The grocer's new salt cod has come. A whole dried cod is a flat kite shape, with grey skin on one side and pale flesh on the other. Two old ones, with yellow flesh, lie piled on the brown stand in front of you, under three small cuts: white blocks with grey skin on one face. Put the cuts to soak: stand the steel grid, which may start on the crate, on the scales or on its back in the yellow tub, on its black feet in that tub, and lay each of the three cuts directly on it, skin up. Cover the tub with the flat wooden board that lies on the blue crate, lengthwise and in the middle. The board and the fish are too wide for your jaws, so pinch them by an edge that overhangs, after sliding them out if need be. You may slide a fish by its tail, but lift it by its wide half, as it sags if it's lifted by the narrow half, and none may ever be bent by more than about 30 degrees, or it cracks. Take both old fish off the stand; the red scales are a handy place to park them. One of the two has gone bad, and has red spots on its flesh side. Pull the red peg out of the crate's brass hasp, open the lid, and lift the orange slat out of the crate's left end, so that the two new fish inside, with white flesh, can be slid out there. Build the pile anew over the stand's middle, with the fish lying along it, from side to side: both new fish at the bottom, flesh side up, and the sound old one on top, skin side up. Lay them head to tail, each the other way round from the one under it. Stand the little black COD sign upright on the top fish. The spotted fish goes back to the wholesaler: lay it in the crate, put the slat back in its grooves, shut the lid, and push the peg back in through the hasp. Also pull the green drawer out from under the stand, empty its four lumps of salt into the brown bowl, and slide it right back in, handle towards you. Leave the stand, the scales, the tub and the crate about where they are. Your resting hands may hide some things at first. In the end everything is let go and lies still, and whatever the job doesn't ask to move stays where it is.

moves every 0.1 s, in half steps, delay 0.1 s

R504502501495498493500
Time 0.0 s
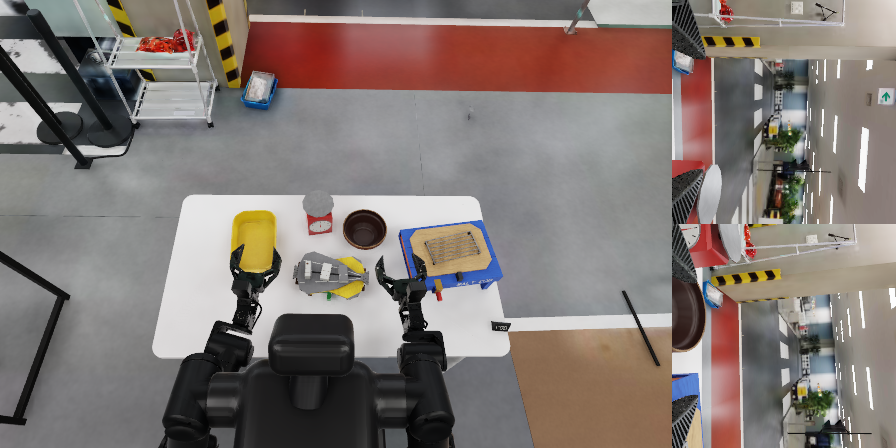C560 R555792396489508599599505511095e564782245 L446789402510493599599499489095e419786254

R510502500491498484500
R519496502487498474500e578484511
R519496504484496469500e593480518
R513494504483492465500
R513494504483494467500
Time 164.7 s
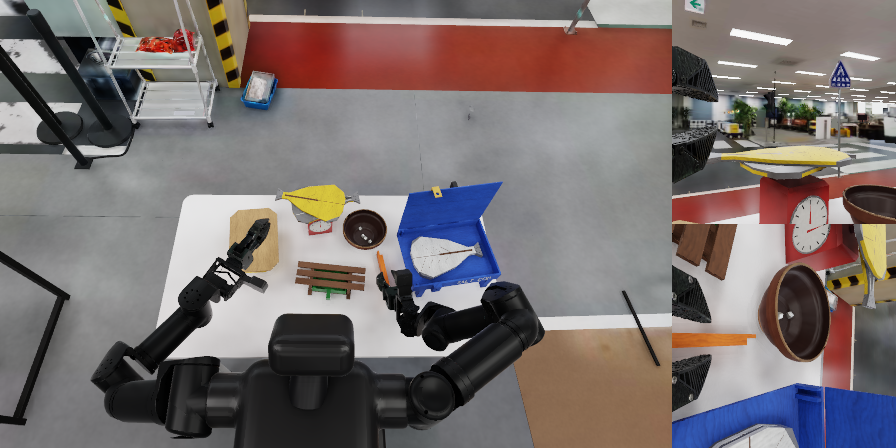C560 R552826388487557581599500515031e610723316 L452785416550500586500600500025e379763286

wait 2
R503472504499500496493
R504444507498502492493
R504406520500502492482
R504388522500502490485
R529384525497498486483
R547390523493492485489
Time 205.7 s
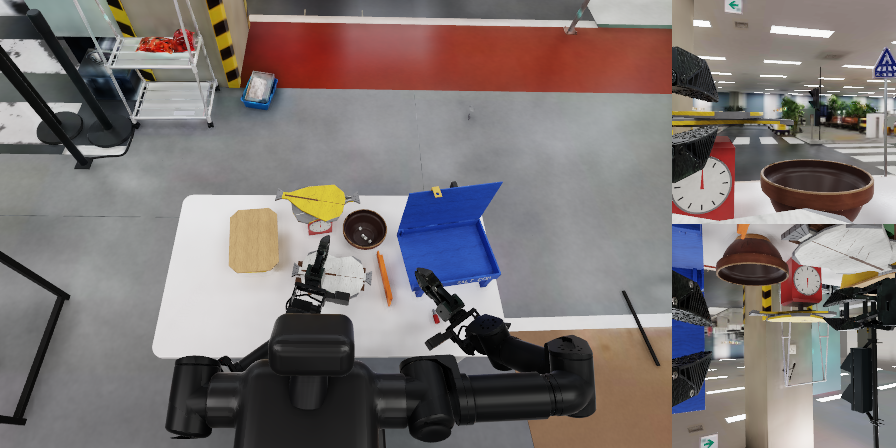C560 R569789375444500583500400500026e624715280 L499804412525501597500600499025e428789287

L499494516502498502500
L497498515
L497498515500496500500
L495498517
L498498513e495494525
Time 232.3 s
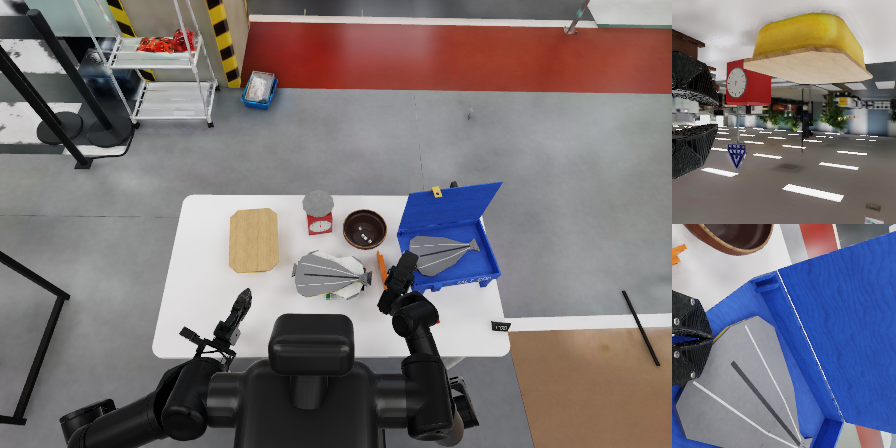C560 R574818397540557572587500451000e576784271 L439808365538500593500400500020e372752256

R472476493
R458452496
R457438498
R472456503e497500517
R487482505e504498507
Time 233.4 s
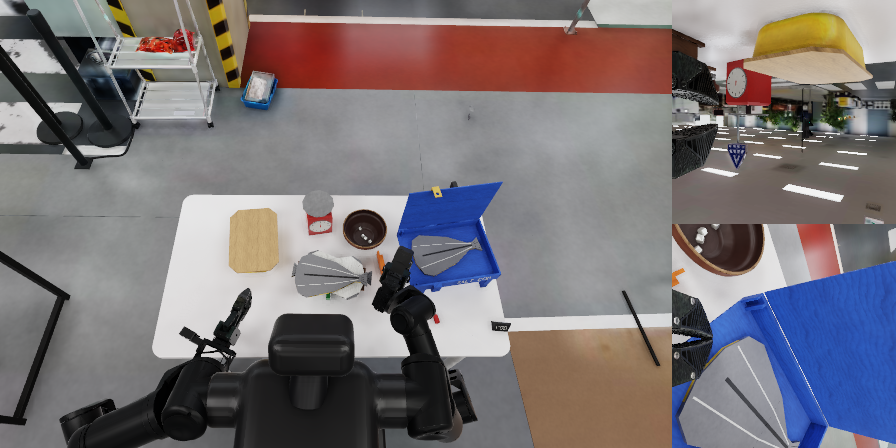C560 R565810395536557574590500456007e578783272 L439808365538500593500400500020e372752256

R467528486498468500507
R470532483498468498514
R468532484498468498511
R472534483498468498515
R475534485498468498510
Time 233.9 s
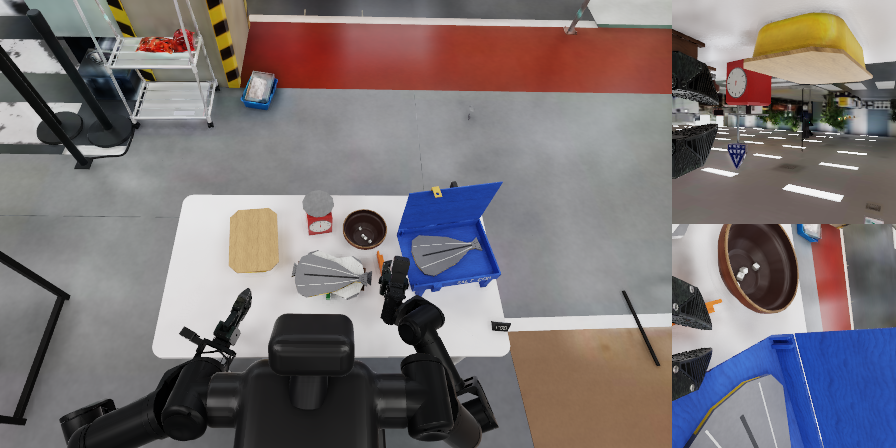C560 R556817392512558580599501484022e588778267 L439808365538500593500400500020e372752256

R489524488498482498507
R496522489500484498506
R487524488500480500505
R493530485498480498500
R496518491500488498500
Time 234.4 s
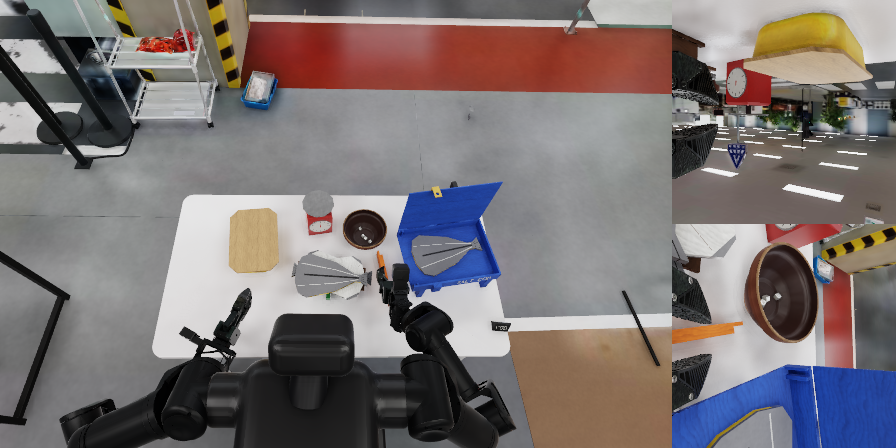C560 R552822390497558581600501503031e595772265 L439808365538500593500400500020e372752256

R503514493500492498500
R496516493500490500500
R500518492500490500500
R498520490500490500500
R500518490500490500500
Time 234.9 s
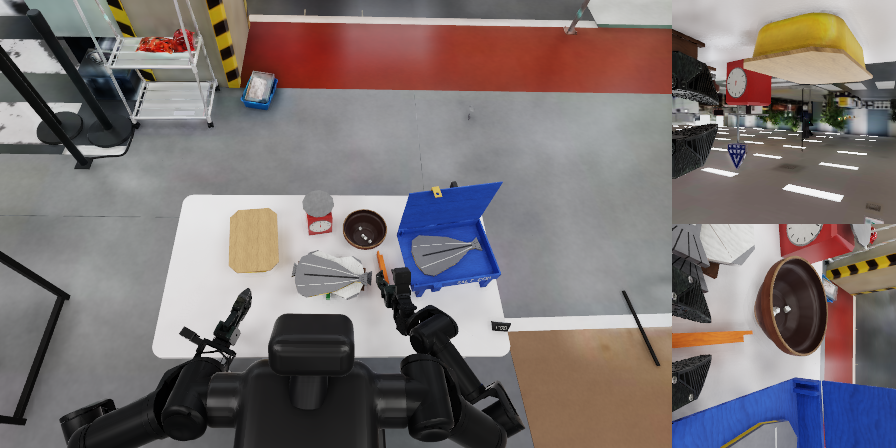C560 R552825389490557581599500511032e599769264 L439808365538500593500400500020e372752256

R500518490500490500500
R501512494500494498500
R501506496
hold
hold
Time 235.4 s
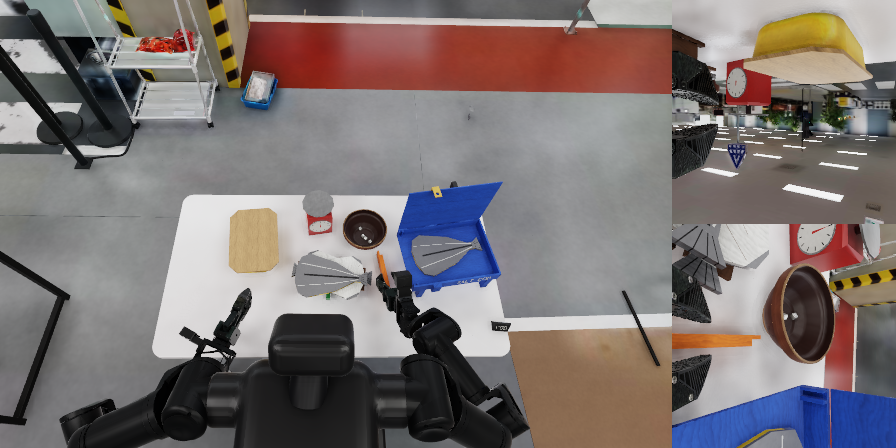C560 R552828388487558581599500516032e600768263 L439808365538500593500400500020e372752256

hold
R500514502
R500528502
R498538500
R498540498
R498536500
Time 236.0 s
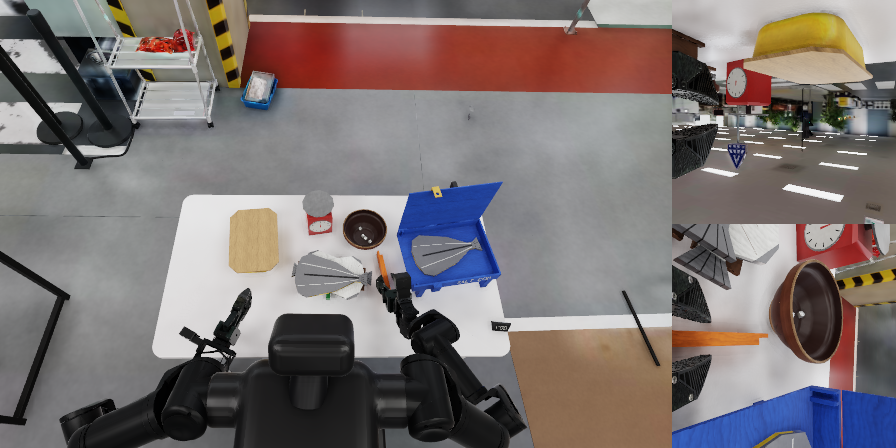C560 R552833388487557581599499516032e599769263 L439808365538500593500400500020e372752256

R498534498
R496518501
R496508499
R498500500500500502468
R498500500500500502468
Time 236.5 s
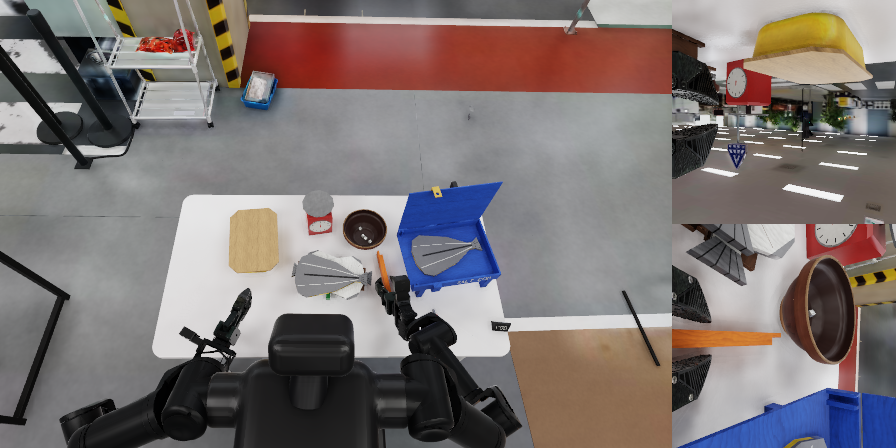C560 R552837388487558581599500516028e597771263 L439808365538500593500400500020e372752256

R498502500500500500477
R500502500500500500485
R500502500500500500485
R500502500500500500485
R500462500
R500422498
R501430506
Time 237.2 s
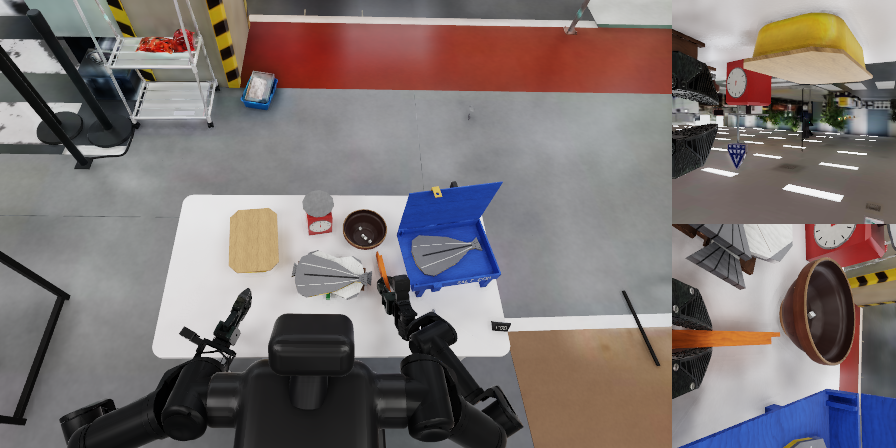C560 R551832387487559580599501516016e598770263 L439808365538500593500400500020e372752256

R504468507
hold
hold
R500496502
R500496502
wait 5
R507472507
R514444511
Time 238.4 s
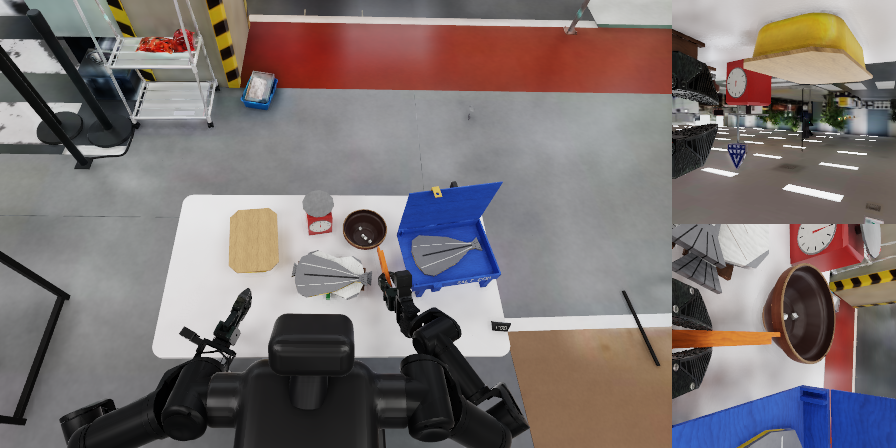C560 R552827388487558580599500516016e602767264 L439808365538500593500400500020e372752256

R529408523500500498490
R536394526
R558388533500500498490
R572400533
R562440526
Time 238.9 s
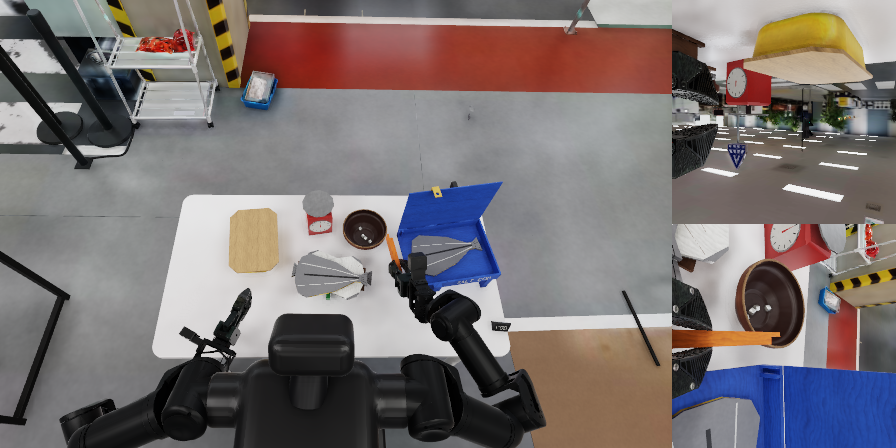C560 R560806392486561578599502517016e608761268 L439808365538500593500400500020e372752256

R538480515502500498490
R519508502
R517506503
R515506503
R517506505
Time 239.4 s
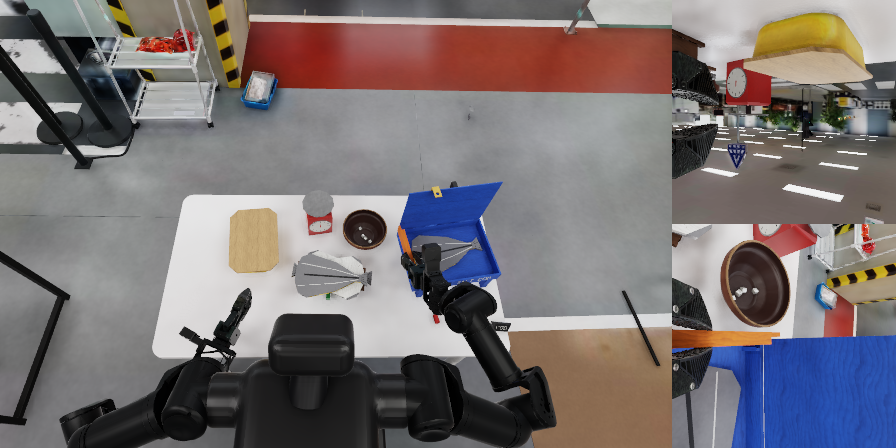C560 R568801395486560579599500517016e611756269 L439808365538500593500400500020e372752256

R515506505
R511504502
R504502499
hold
hold
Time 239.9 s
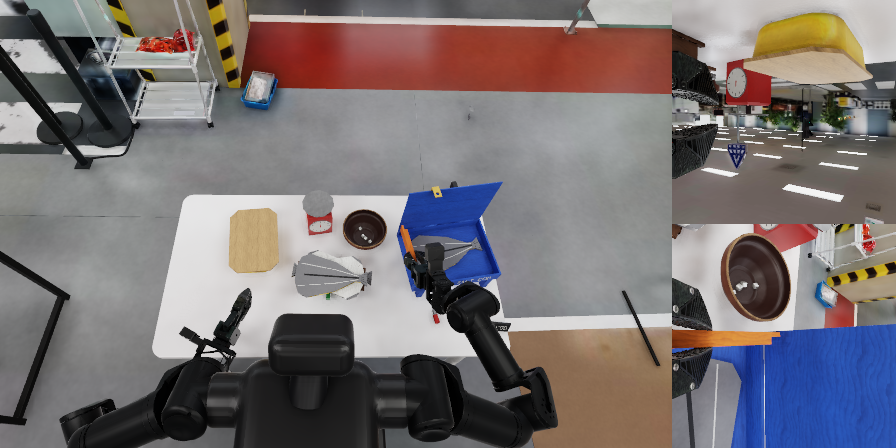C560 R570802396487560579599500516016e612755269 L439808365538500593500400500020e372752256

hold
R502504500498502500490
R506506499
R504512499
R502518498
R497516496
R496512501
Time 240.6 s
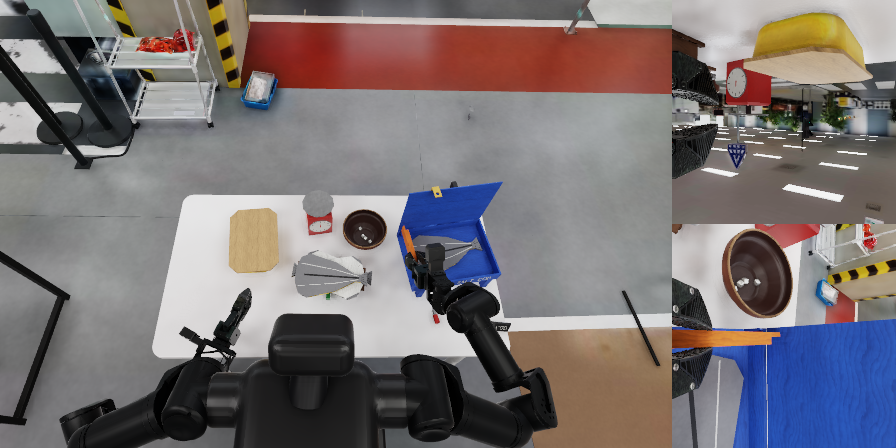C560 R571804396487561579599500516016e611756269 L439808365538500593500400500020e372752256

R497506505
R499506504
R498512500502500502490
R500516498504500501490
R499518496504500501490
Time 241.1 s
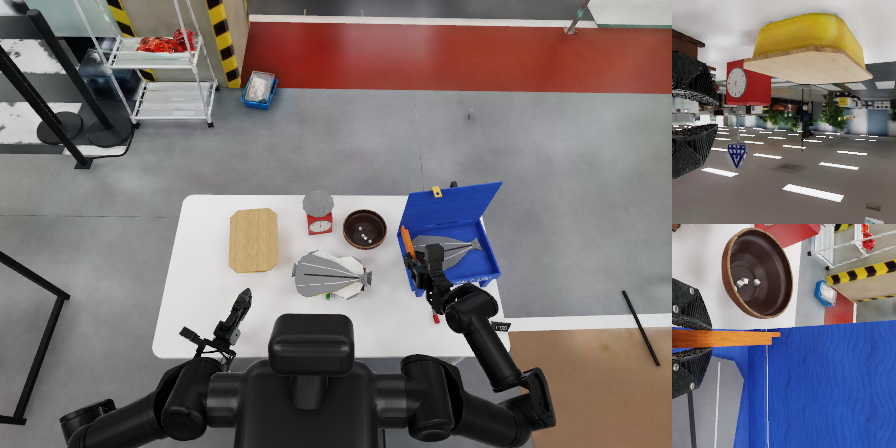C560 R571805397487559580599500516016e611756269 L439808365538500593500400500020e372752256

R499514496
R501510496
R502506498
R502506498
R502504500
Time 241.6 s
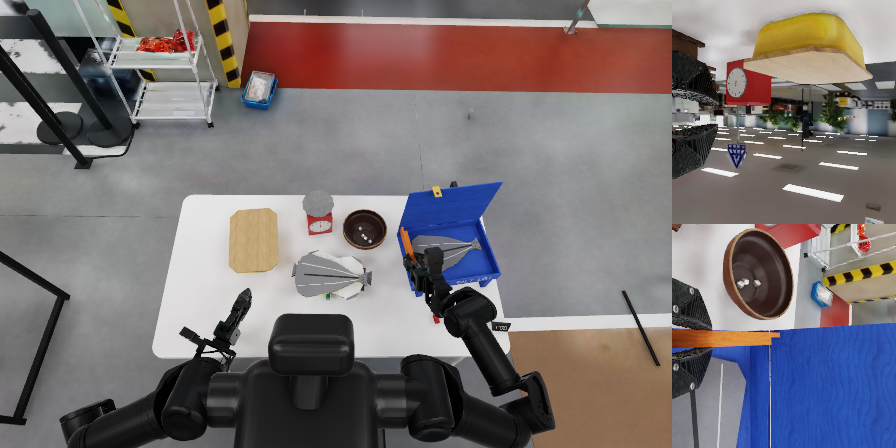C560 R570807396487558580599500516016e610757267 L439808365538500593500400500020e372752256

R502504500
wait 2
R500512500
R500522500
R500534498
R500540498
R500528498500502500517
R500512498500500500517
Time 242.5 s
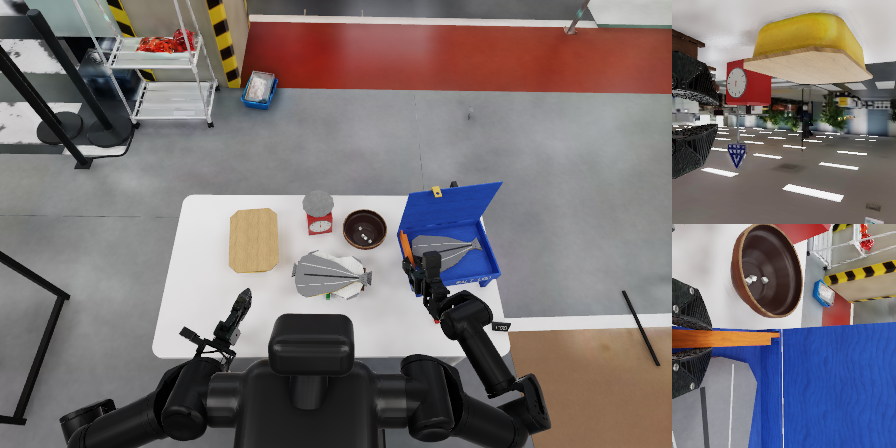C560 R571814396487558581599500516017e609759267 L439808365538500593500400500020e372752256

R498502498500500502515
R498500498500500502507
hold
hold
hold
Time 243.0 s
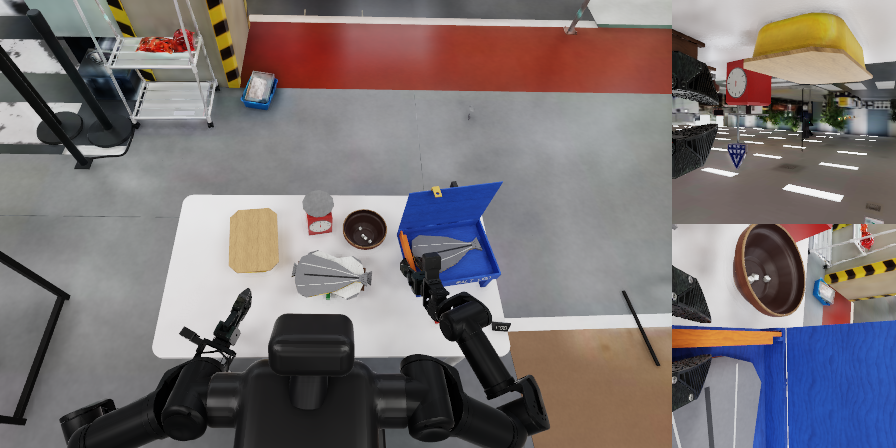C560 R571814396487558581599500515031e609759266 L439808365538500593500400500020e372752256

hold
R498454492
R501408484
R505424495
R506472501
R501502496
hold
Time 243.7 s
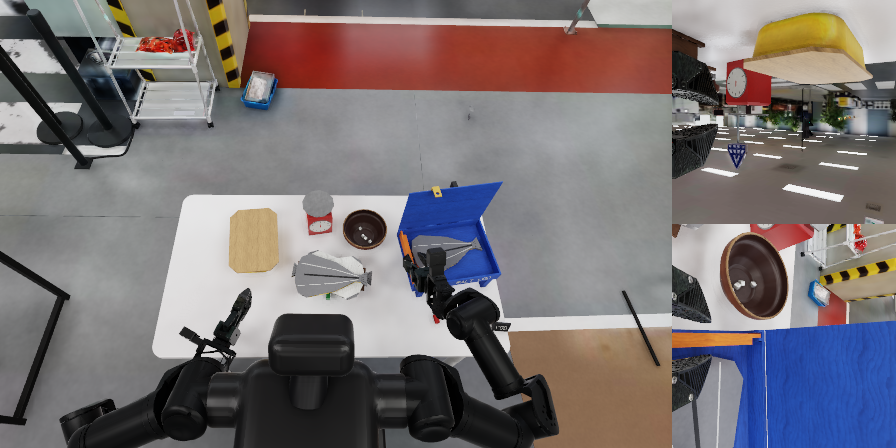C560 R571802394487557581599501515031e611755265 L439808365538500593500400500020e372752256

hold
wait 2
R516480507
R529458513
R552428524
R563414530
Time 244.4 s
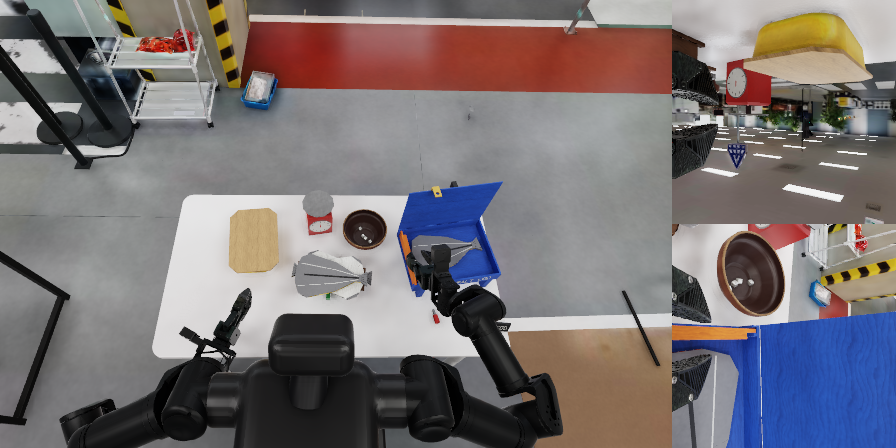C560 R575796395486559580599502516031e614751267 L439808365538500593500400500020e372752256

R572404535
R570404533502500498500
R570404533
R570402535500502498500
R562406547495502497500
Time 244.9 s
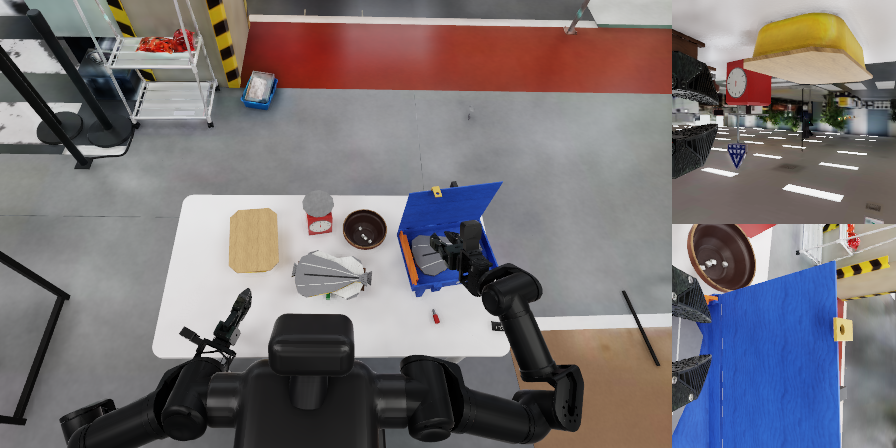C560 R591774402486560579599501516031e620734274 L439808365538500593500400500020e372752256

R554406559491502496500
R541432551485500495505
R534454548486502491505
R544462559476504484500
R529472555477500486500e434366599
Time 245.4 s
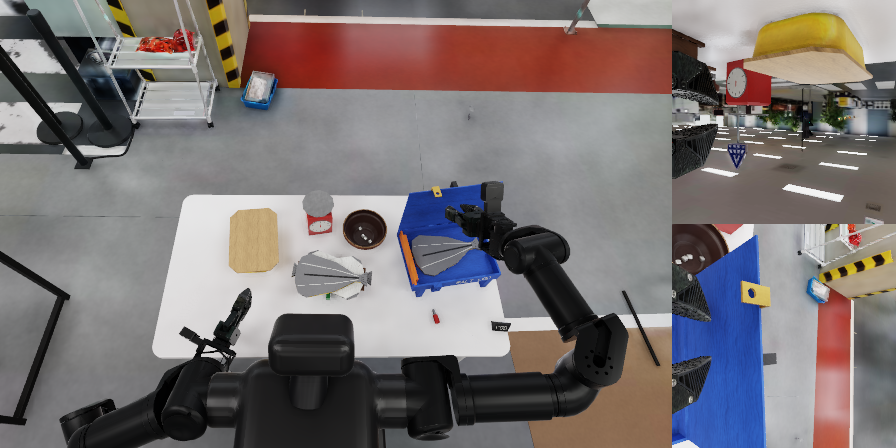C560 R599757416487569571599503515035e620696288 L439808365538500593500400500020e372752256

R510476549486498491500e450440577
R504492530487500496500
R503488526491500498500
R504486522495500497500
R503492516495500497500
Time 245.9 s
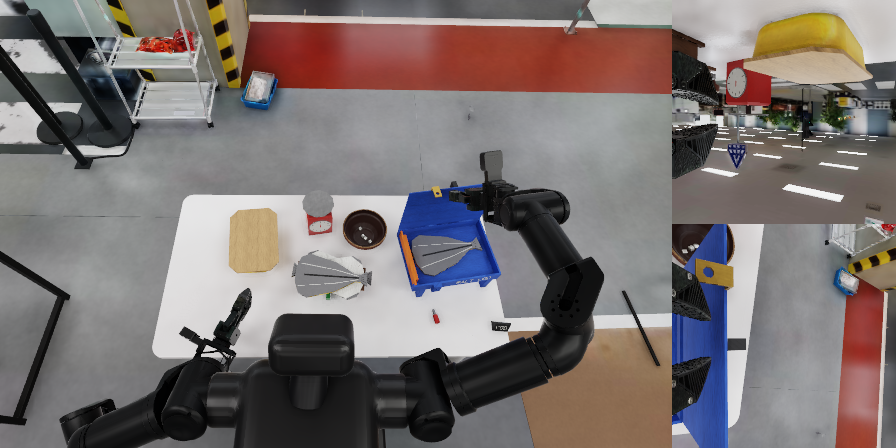C560 R600752424489576564599500516036e609679304 L439808365538500593500400500020e372752256

R501492514496500499500
R501492514496500499500
R503492516496500499500
R501492514496500499500
R502494510
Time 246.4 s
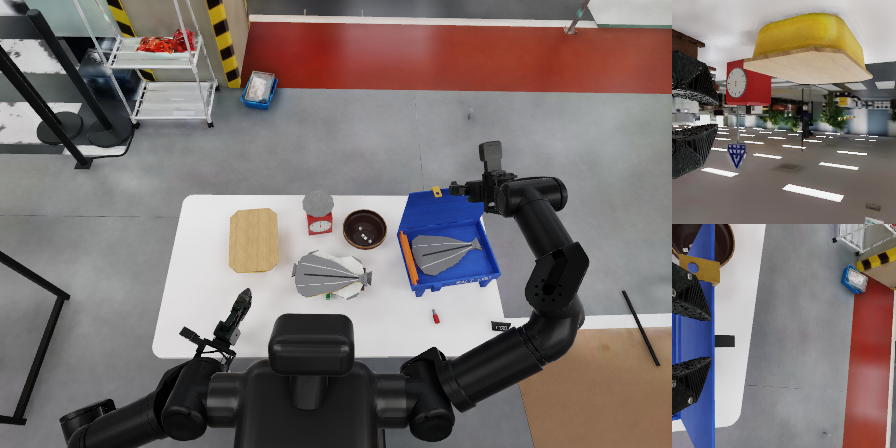C560 R600751427490578561599500516036e605676309 L439808365538500593500400500020e372752256

R501498504
hold
hold
R500510508
R497520517
R495530525
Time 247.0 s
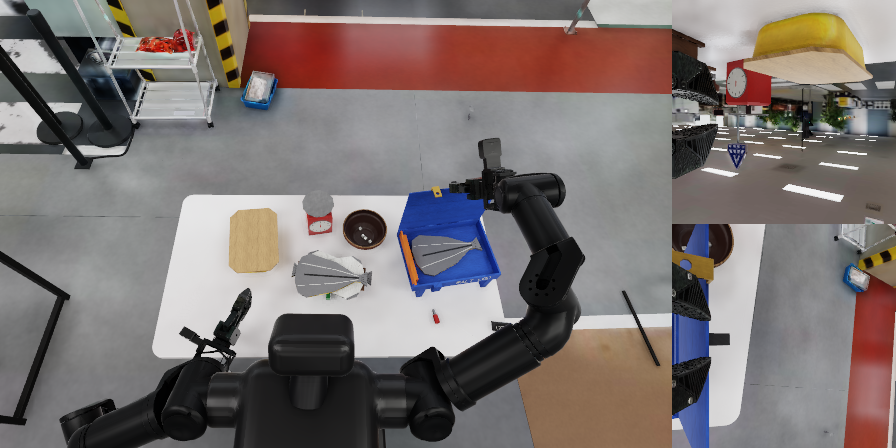C560 R600752429490579561599500516036e602676312 L439808365538500593500400500020e372752256

R494534530
R495534525
R494532524
R497518515
R499506504
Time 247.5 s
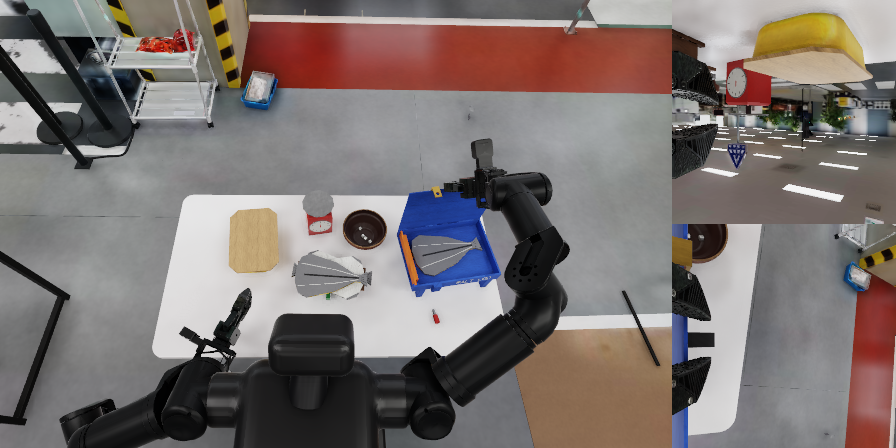C560 R599760435490579561599500516036e600679318 L439808365538500593500400500020e372752256

R500500500498500500464
R500500500500500500464
R500500502500500500473
R498500500500500500487
R498500500500500500487
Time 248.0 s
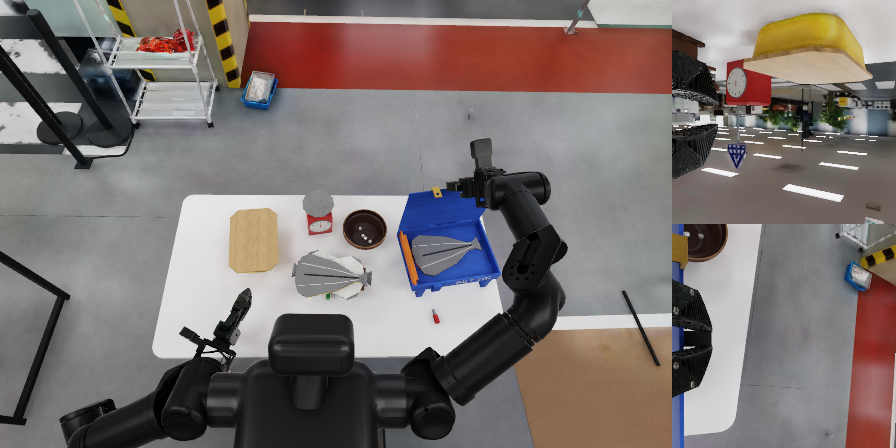C560 R599760435490579561599500516014e602680315 L439808365538500593500400500020e372752256

R498500500500500500487
R504500471506500501490
R509500441513500502490
R511502431513500506490
R511508431515500505490
R510514429517500505490
R509516433516500507490
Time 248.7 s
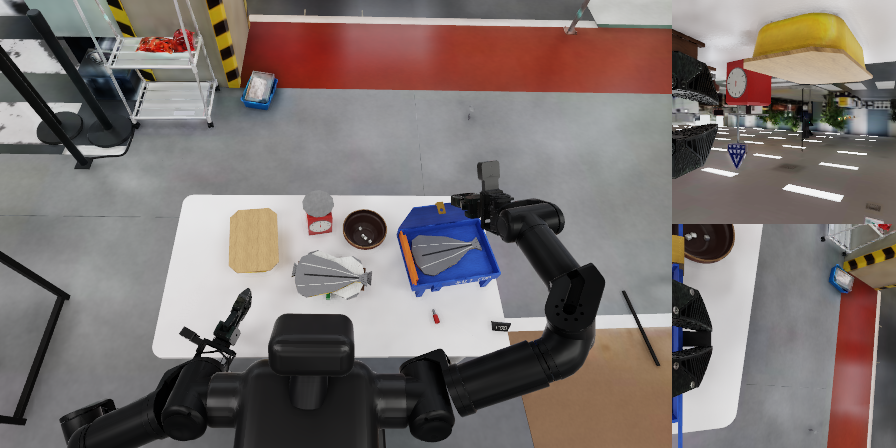C560 R601760420489570570599498517014e615692297 L439808365538500593500400500020e372752256

R509522433516500507490
R500524441515498505490
R498514470516502507490e502720459
R501518463514504511490e479670455
R504530448518502509490
